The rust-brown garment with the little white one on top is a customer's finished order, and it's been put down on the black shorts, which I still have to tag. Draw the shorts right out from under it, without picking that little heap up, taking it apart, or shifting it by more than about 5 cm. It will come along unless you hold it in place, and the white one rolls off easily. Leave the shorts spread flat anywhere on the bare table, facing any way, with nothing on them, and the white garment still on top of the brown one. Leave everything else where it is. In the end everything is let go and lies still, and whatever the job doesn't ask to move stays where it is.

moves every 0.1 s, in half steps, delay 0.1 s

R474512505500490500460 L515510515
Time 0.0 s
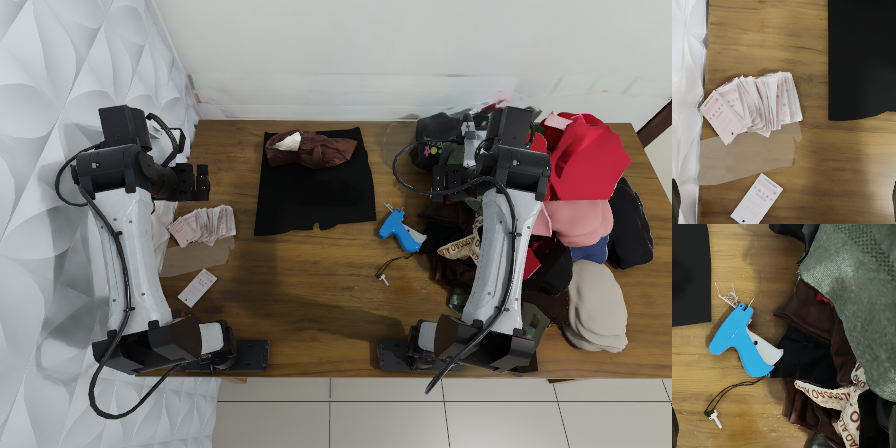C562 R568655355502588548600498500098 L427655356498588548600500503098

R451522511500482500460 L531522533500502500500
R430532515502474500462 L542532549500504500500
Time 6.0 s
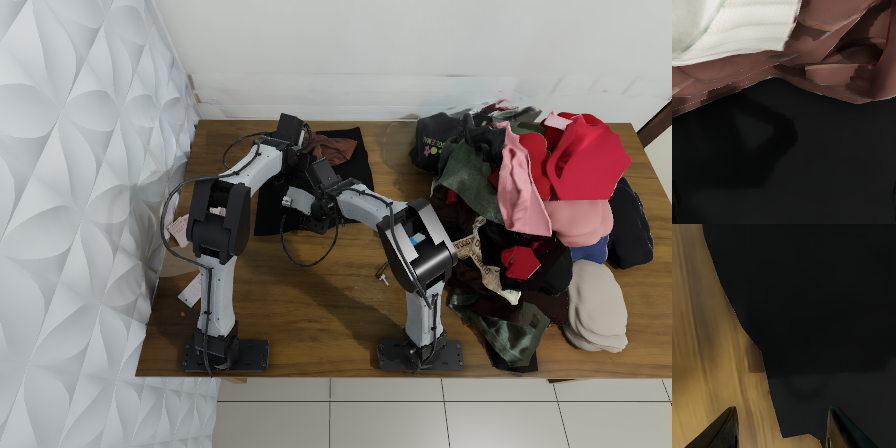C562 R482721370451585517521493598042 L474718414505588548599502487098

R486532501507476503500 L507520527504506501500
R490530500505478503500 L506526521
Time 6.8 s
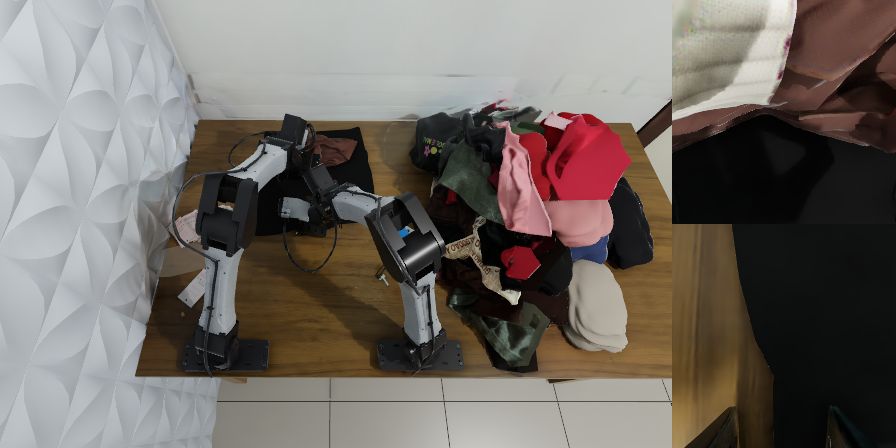C562 R479728370447584511503489599042 L476723420505587550599502486098

R506518499500492500500 L502512510
R506514499 L499510506
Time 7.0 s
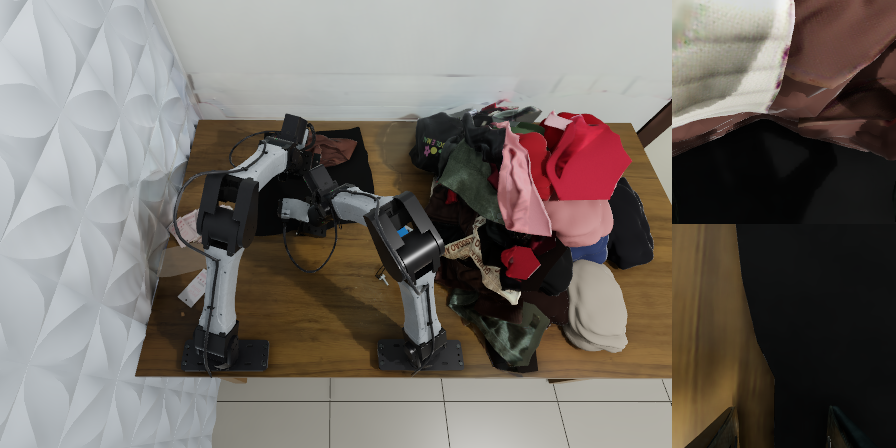C562 R479729370447584510501488599042 L476724420505587550599502486098

R506510499 L498508502
R508506499 L498504500
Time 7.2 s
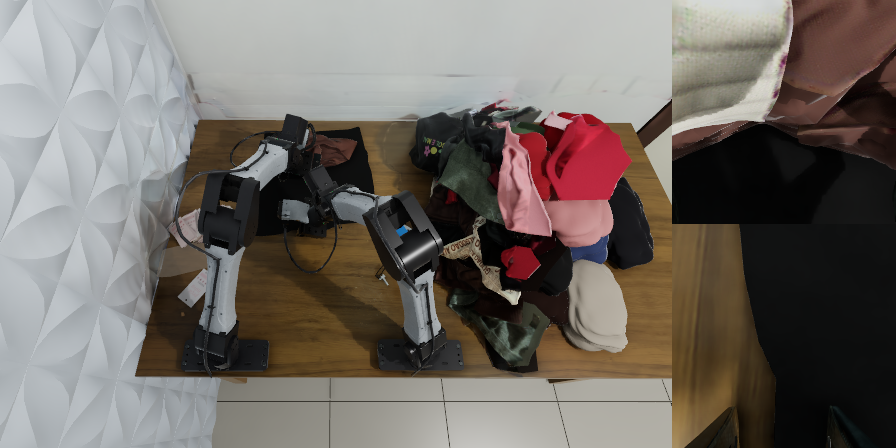C562 R478729370446584510500488599042 L477725421505587550599502486098

R508506499
R510508498
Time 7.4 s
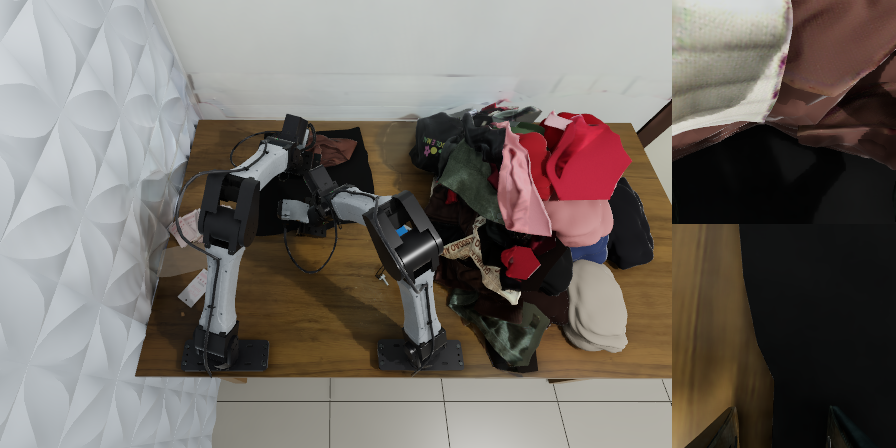C562 R478729370446584510499487599042 L477725421505587550599502486098

R510508498
R507508497
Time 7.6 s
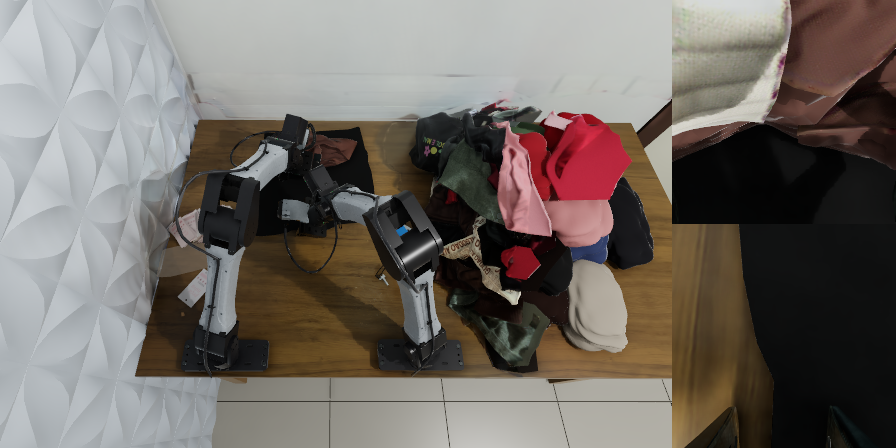C562 R479729370446584510500487599042 L477725421505587550599502485098

R505506495
R503504493
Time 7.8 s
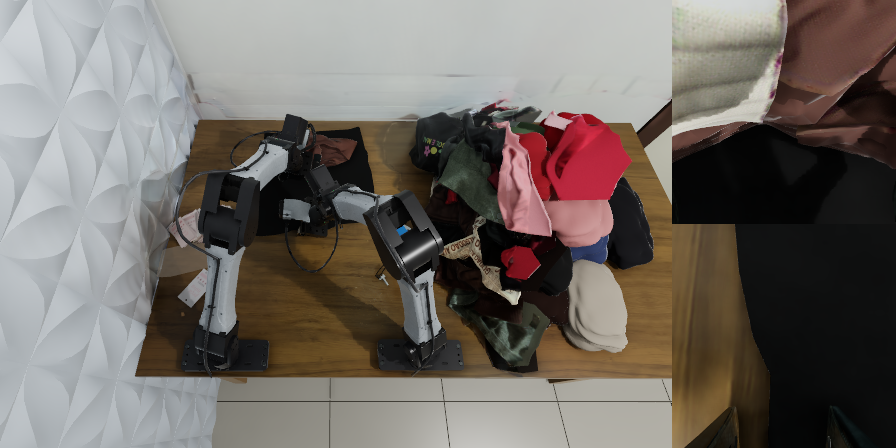C562 R479730370446584510500488599042 L477725421505587550599503484098

R503504495
R503504495
